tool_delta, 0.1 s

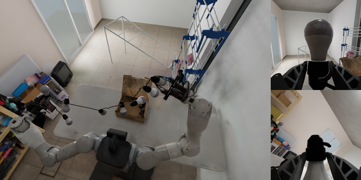R 125 559 459, -83 -8 56, 44 -71 55, 40. L -688 855 544, 41 -2 91, 91 1 -41, 40. Camera 1412, 0 82 58, 100 0 0

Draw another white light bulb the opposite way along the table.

R500500500500500500460 L478510464504491499460
